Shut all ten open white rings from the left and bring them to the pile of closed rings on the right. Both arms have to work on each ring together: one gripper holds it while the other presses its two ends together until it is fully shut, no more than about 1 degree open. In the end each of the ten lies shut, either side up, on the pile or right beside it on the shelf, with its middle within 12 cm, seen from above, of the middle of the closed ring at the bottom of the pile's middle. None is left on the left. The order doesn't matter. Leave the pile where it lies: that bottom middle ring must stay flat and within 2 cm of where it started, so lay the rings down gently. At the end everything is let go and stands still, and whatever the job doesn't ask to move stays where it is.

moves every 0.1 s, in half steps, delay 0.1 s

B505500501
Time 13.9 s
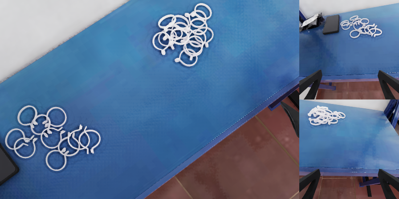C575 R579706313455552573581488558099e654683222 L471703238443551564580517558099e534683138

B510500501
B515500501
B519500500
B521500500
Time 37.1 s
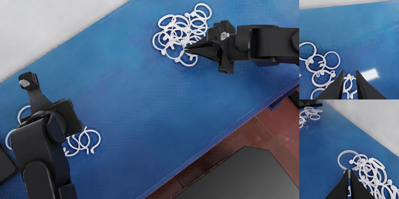C575 R520706338412545515512490599003e627677291 L451705300507588546594479526020e463667201

R569532548485520497498 L419516490491514509500
R567530550486518500498 L428522491491522506500
R566532549490516497498 L430518492491516506500
R563542542496510495498 L414516486490516507500
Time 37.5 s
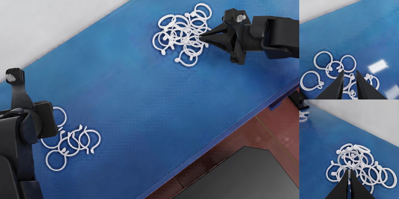C575 R529710348413545522524500597003e630676291 L439706300510590541598485509020e453658204

R556548535 L418522488490526507500
R546542525497500493498 L426518490491512506500
R535530517497502493498 L429520486491508506500
R516512512 L444524490494516505500
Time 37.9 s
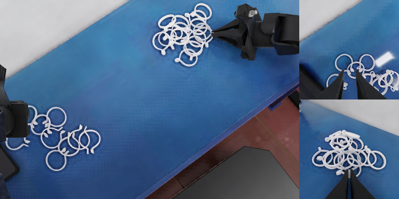C575 R535716350414547522525501597003e632675292 L429709300514592537599489492020e446650210

R511508508 L438528491491512506500
R511510505 L456514493493502503500
R511506505 L480522498496496499500
R509504504 L496528502
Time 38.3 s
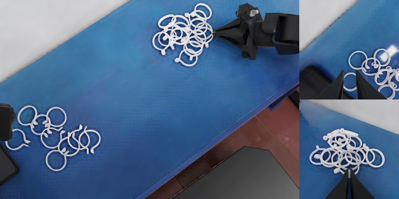C575 R535717351414547522526501597003e632675292 L423711299513593534599491488020e444646214

R509504504 L501528506
R509504504 L505520513
R508504506 L504514512
R508504506 L500516510
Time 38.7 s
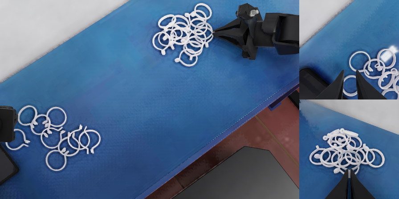C575 R535717351414547522526501597003e633675292 L423715299513593533599491489020e445647216

R507504505 L499518509
R504502501 L502518511
R503502500 L503514510
L503508507
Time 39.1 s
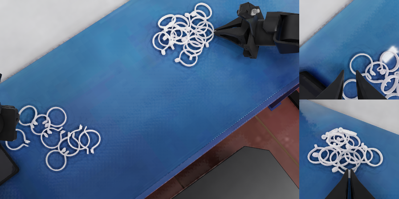C575 R536717351415547523526500597003e633674292 L423717300513593533599491489020e445647217

L499506504
L499504504
L499504504
L500502507
L501502506
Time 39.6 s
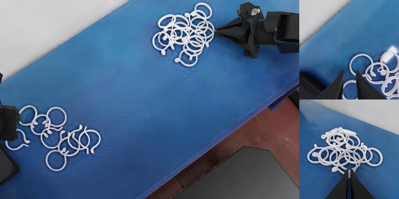C575 R536717352415547523526500597003e633674292 L423717300513593533599490489020e445647218

L501502506
hold
hold
hold
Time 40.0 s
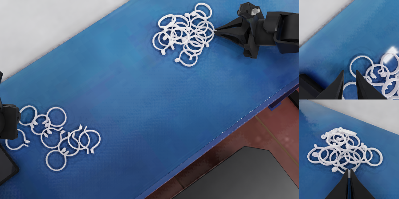C575 R536717352415547523526500597003e633674292 L423718301513593533599490489020e445647219

hold
R500500500500500500516 L503506502
R500500500500498500516 L505512503
R500500500500498500514 L505520506
L504524505
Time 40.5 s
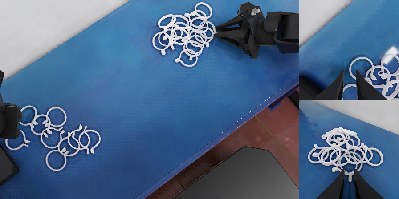C575 R537717352415547522525500597018e633674293 L424720302512593534599491489020e446647220

R503494500 L502518504
R510488497 L500514500
R516472494 L498506499
R525460493
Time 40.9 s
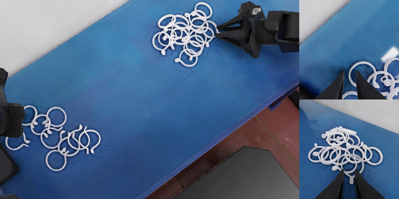C575 R539715351415548522525501597018e635673292 L424722302513593534599490489020e446647222

R511460481507500500523 L501504498500500500480
R493462468512500501523 L501502498500500500480
R472466449513498502513 L500502497498500499492
R461470441512500504500
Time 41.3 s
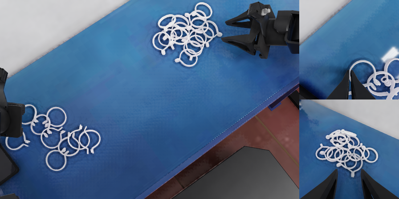C575 R540709347417549527526493596040e638674287 L424722302513593534599490489003e446647222

R443472428511498505500
R438472422511498505500
R437472419512496504500 L500496500
R438474417512496504500 L500488500
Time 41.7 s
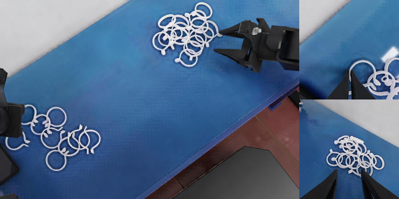C575 R533706338418548532527484595040e636677280 L424722302513594533599490489003e446647222

R437474419511496505500 L502470501
R436474421511498505500 L500450503
R440476426511498505500 L526446508510494500498
R441476427508496506500 L544458497510484497498
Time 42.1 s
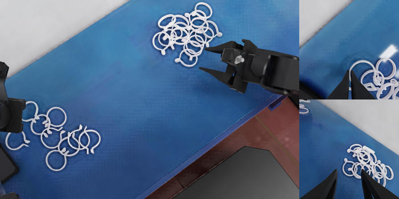C575 R524704327419545537527473593040e632680273 L426715304513594533599489493003e447648220

R455482442505496503500 L556478493508490496498
R458482448504498505500 L562478502509490494498
R459482451507500505500 L563470508509484494498
R454482443507498505500 L576470510512486494498
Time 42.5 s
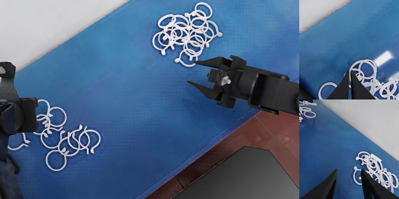C575 R518702319419543540527466590040e627683267 L437712303511593536599485507003e452657211

R452482439507498505500 L589480509513488492498
R453482445507498505500 L594480512511486491498
R454484443504498505500 L590478512510486492498
R454482448505498503500 L585478511512486494498
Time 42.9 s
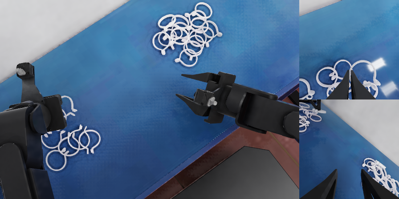C575 R511701311419541543526460588040e622684262 L453710304511590541596479519003e460665206

R455484449505498503500 L585478508513486492498
R454482451504498505500 L583480507511486491498
R456488454502500504500 L583482507510486492498
R457494460 L579480506510484492498
